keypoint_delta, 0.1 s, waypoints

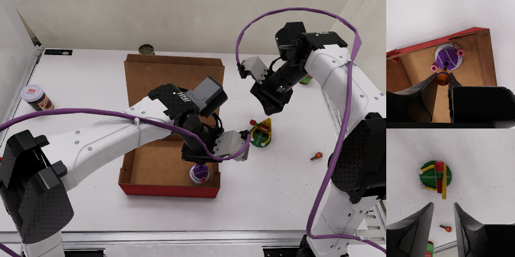R 246 568 411, -24 96 16, 48 -2 88, 30. L 51 586 250, 48 87 -13, -28 0 -96, 18. Camera 702, 3 86 51, 100 -4 0

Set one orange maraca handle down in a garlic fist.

R501500500498499500498500500 L512499475495505522485505488
